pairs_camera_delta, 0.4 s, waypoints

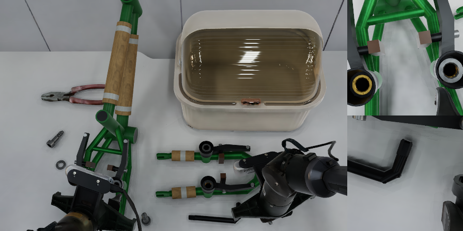R 198 208 809, 6 54 84, 96 -25 9, 12. L -132 168 789, 23 -18 96, 94 27 -18, 31. Camera 852, -5 -54 -84

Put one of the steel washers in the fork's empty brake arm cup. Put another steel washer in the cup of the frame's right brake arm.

R: position x=+0 y=+0 z=+0 grip=-12 | L: position x=-2 y=+9 z=-11 rotation rx=+0.5 ry=+0.2 rz=-0.1 grip=-1
